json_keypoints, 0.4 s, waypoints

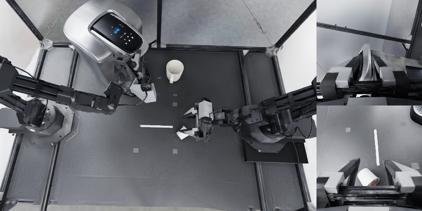R -10 -100 102, -1 84 -54, 100 -3 -7, 45. L 172 64 304, 93 -34 -10, -17 -19 -97, 20. Camera -216 -1 866, 35 0 -94, 3 -100 2
{"right": {"points": [-8.6, -201.5, 166.6, -42.5, -99.4, 104.4, 22.1, -101.3, 99.7]}, "left": {"points": [59.7, 105.0, 316.5, 168.5, 60.5, 285.1, 175.4, 68.0, 323.4]}}

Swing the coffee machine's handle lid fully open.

{"right": {"points": [-6.3, -205.8, 184.9, -39.3, -97.7, 128.9, 25.3, -124.1, 94.1]}, "left": {"points": [59.8, 105.3, 317.2, 168.5, 60.8, 286.0, 175.4, 68.3, 323.9]}}
